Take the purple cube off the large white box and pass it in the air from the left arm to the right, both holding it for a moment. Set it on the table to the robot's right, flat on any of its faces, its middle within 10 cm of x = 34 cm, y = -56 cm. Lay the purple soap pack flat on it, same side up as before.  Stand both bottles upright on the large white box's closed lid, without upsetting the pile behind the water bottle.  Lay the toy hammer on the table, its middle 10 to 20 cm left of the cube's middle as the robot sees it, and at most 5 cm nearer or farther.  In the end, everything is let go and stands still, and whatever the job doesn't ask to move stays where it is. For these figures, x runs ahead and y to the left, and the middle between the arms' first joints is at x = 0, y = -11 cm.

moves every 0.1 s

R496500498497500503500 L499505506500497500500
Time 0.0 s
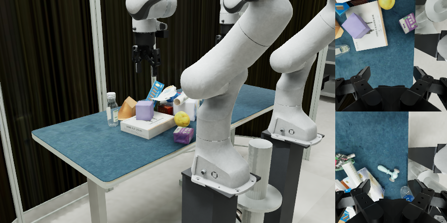C520 R577569633502600498567497426085e657484549 L484570548500600500569500428085e566484464

R491500496494500506500 L498511513500493500500
R485500493490499511500 L497520524500488500500
R479500491487498514500 L497530533499484499500
R476501490486498516500 L498538540499481498500
R474502491485498517500 L497542542498480498500
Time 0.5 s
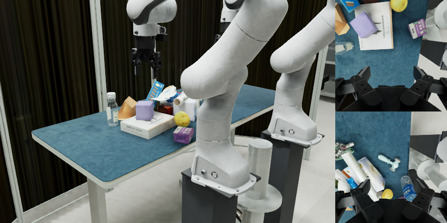C520 R573568630488598487568498426085e659483551 L483575556498600501579502439085e563481469

R473503491485498517500 L496542543499479497500
R473505492484498516500 L495540543499479497500
R473506492484498516500 L493537542499479497500
R473507492484498516500 L492536542499479497500
R473507493485498516500 L492536543499479498500
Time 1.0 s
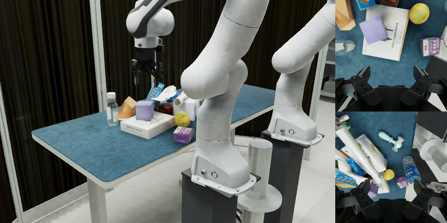C520 R564568626468590469568499427085e660482557 L482588569498600500591502459085e552477484

R473506493485498516500 L493537544500479498500
R474506493485498516500 L494537544500479497500
R475506493486498515500 L494536542500480497500
R481507496489498511500 L494529532499485497500
R483507497491498509500 L494526528499488498500
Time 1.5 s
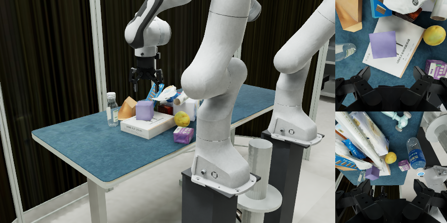C520 R557568623453576455569500428085e659481564 L481598582499600501598501480085e540476497

R484506497492498508500 L493522524499491499500
R485504497492498508500 L493520522499492500500
R486504497493498507500 L494518520499494500500
R489504498494498506500 L495516516499495500500
R490504498496498504500 L495515514499497500500
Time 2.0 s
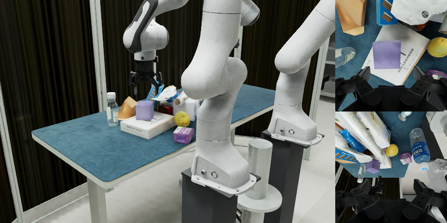C520 R553568622448569450570501428085e658480568 L480603588500600501599500487085e534477504

R491504498497498502500 L495514512
R491503498497498501500 L496513512
R490503498498498501500 L496513512
R489503499 L497514512
R490504499 L497513511
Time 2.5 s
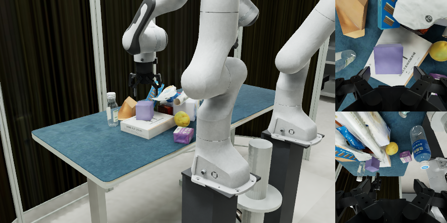C520 R552568621447568449570501429085e657480568 L479605591500600501599500488085e532478506

R491504501 L497511509
R492505501 L497509507
R492505502 L497508506
R493504502 L498507505
R493504502 L498507504
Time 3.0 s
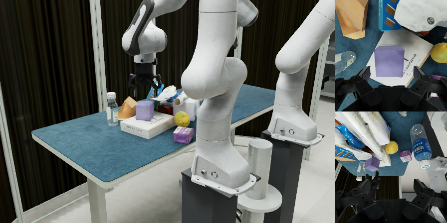C520 R551568620447567448570500429085e657479569 L479606592500600500599500488085e530479508

R494504502 L499507504
R496504502 L499505503
R497503502 L498503501
hold
hold
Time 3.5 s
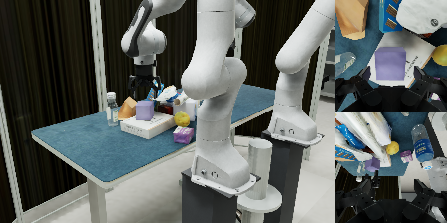C520 R549570621448567447571500430085e654478571 L478608593500600500599500489085e529479510

R501498499 L500498499
R502497498 L501498499
R502498498 L502498499
R502498498 L501499499
R502498498 L501498499
R502498498 L501499498
R502498498 L501499498
R502498498 L501499498
R502498498 L499505499
R502498498 L498512499
R502498498 L497525499
R502499498 L498538498
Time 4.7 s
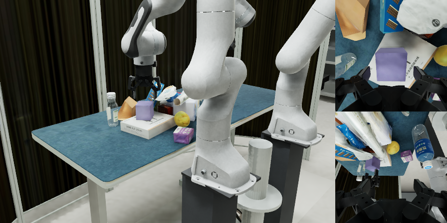C520 R549569621448567448571500430085e654478571 L478610593499600500599501488085e528480511

R502500498 L499544498
R502501498 L499544498
R502502498 L498537498
R502501499 L497529499
L497519499
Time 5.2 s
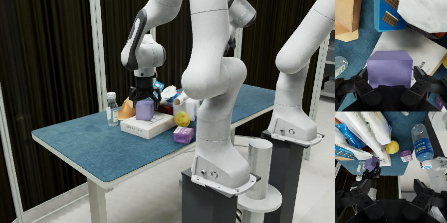C520 R550569621448567447571500430085e655479571 L478622593500600500599500488085e522483516

L497512499
L497507499
L497505499
L497505499
L497505499
L498505499500499500480
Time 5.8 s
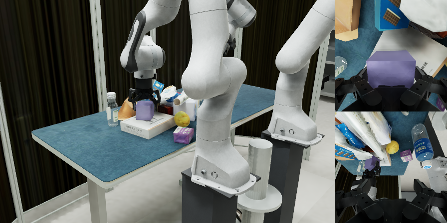C520 R550569621448567447571500430085e655479571 L478623593500600500599500489085e520484517

L499506500500499500480
L501505501500500500481
L502503501
L502494501
L502486500
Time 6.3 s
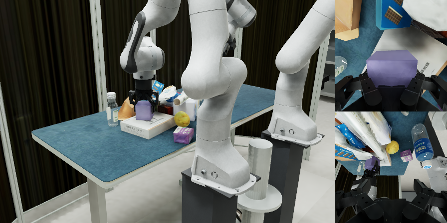C520 R550569621447567447571500429085e655479571 L477624593500600500599500489065e520484517

L501471499
L501457498
R499500499499500501500 L502445496
R497500499 L505437494
R493500497496500503500 L508438493502498493500
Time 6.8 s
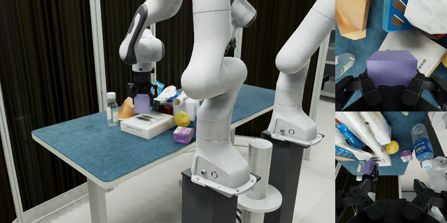C520 R550569621447567447571500429085e655479571 L476614593499600500600501491065e524481513

R489500495494500506500 L511443492505496486500
R485500494492500508500 L511449492507494480500
R482503494492500509500 L508454491508493478500
R480506494492499510500 L505456492509493476500
R478508495492499509500 L505456494510493476500
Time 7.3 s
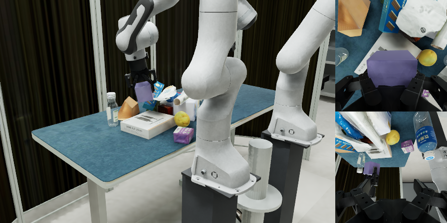C520 R547566618441557443570500428085e655479572 L478600591521597508598479502065e529479506

R477510496492498509500 L508455496511493475500
R477511497492498509500 L510453498511493475500
R476511498492498509500 L513452500512493475500
R476511499492498509500 L515451501513492475500
R476511500492499509500 L519452503514492476500
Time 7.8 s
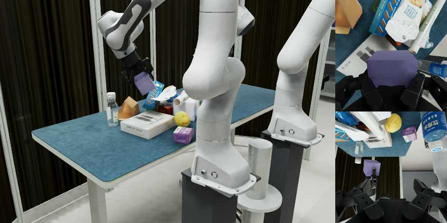C520 R542566614436543437570499429085e651478576 L480589591547586521586450513065e528478504

R475510501493499508500 L521453503514492476500
R475510501493499508500 L525454504514492476500
R475509502493499508500 L528455505515492476500
R474509502493499509500 L530457506515492476500
R474510503493499509500 L532460506515491477500
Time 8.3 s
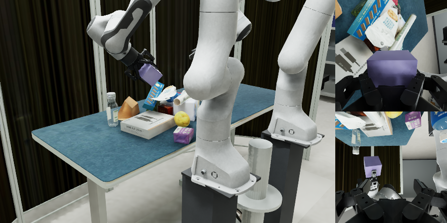C520 R537566611432529433570499429085e645477581 L487579592566566537565426517065e527478503

R473512503494499509500 L535465506515491477500
R473513504494499508500 L538469506515490477500
R473513504494499508500 L539472506515490477500
R473513503494499508500 L539474506516489477500
R473513503494499508500 L538475505516489477500
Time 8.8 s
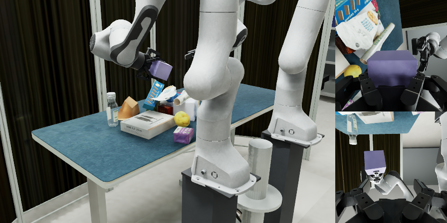C520 R531565608430514430570498429085e636477585 L499575596575540552537409517065e526478502

R474514503495500508500 L536477505516489479500
R478514505497500506500 L526478503514492485500
R480515505498500505500 L522479503514492487500
R481513505498500505500 L519478505513492488500
R481512505498500505500 L518477506513492489500
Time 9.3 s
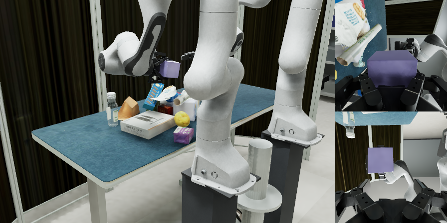C520 R528565607429504429571498429085e628477589 L507574597575520563515402513065e526478502

R482513505499500504500 L517479505513493491500
R483514506500500503500 L516480505513494492500
R485514506 L515480505512495493500
R485514506501500502500 L514481506512495494500
R486513505501501503500 L513481507512495494500
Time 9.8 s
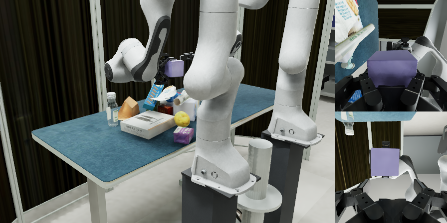C520 R526565607430501429571498430085e625478590 L512573598573509568503401510065e526478502

R486513505 L511482507512495495500
R486514505 L508483506511496497500
R487515505 L505484505510497499500
R488514505 L503483505510498500500
R488514505 L502483506510498500500
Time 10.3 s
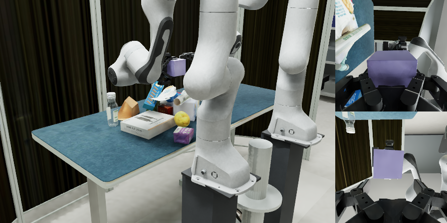C520 R525565607429499430570500429085e623478590 L514571599572503570499400506065e526478502

R490514504 L502486504508498501500
R493514503 L502491502505499501500
R496512503 L501495500
R499507502 L500497498
R501502501 L499498497
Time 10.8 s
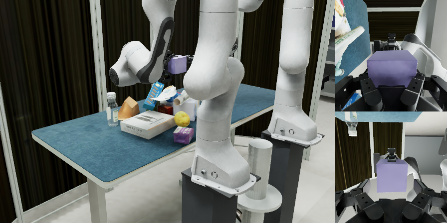C520 R522569608429500429571501429085e618479592 L514569600571500570500400500065e526478503

R502498500 L499498497
R502496499 L500498498
R502495499 L501498499
R502496499 L502498499
R502496498 L502498499
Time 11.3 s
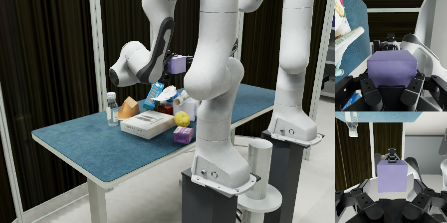C520 R522569608429500429571500429085e617479592 L514568600571499571500400499065e527478502

R502496498
R502496498
R502496499
R502496498
R502498498 L499502501
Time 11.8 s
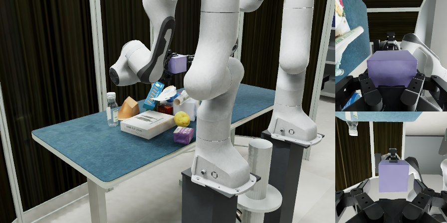C520 R522568609429500429571501429085e618479592 L515568599571499571500400499065e527478502

R502499498 L499502501
R502501498 L499502501
R502502499 L499502501
R501502499 L499502501
L499502501
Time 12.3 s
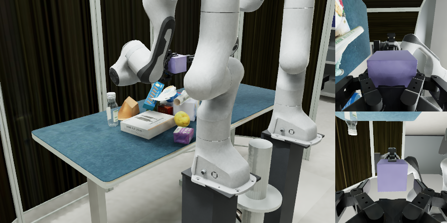C520 R523568608429500430570501429085e619479592 L515568599571500571500400499065e527478502

L499502501
L499502501
hold
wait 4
R495501495
R490501490
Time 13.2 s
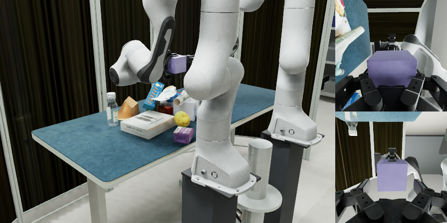C520 R522568608429500430570500429085e619479592 L514568599571500571500400500065e527478502

R483500483
R478499480
R478499479
R480499480
R483499484
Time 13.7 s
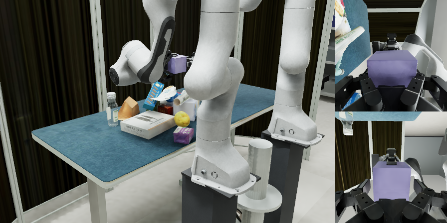C520 R516569601430501429571500430085e618479590 L514568599571500571500400500065e527478502

R486499488
R489499491
R492499494
R492499494
R491499493
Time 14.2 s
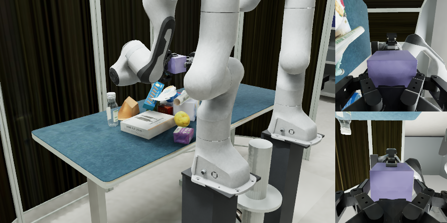C520 R513569598430501429571500430085e617479589 L514568599571500571500400500065e527478502

R490499492
R491499492
R493499494
R495499496
R496499498
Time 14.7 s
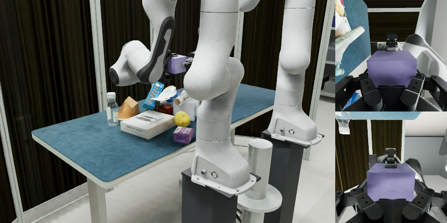C520 R512569597430501429571500430085e617479589 L514568600571500571500400500065e527478502

R496499498
R497499498
R498500498499501500480
R498500499499500500480
R499500500499500500483
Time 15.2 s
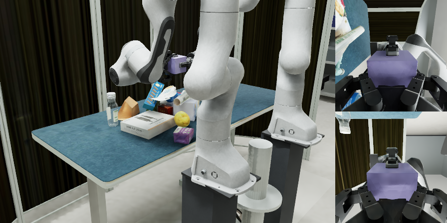C520 R511568596429500430570500429066e617479589 L514569600571500571500400500065e527478502

hold
hold
hold
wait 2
L499499499500500500520
L499499498500500500520
